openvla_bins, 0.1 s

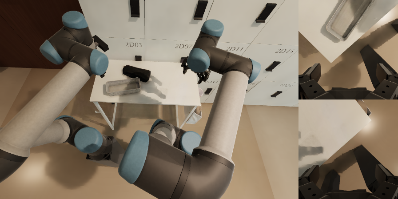R 226 -117 769, 0 48 88, 72 61 -33, 85. L -276 -152 770, -3 46 89, 71 64 -30, 85. Camera 929, 2 -47 -88

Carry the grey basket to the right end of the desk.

128 128 128 128 128 128 255 129 127 133 128 129 130 255
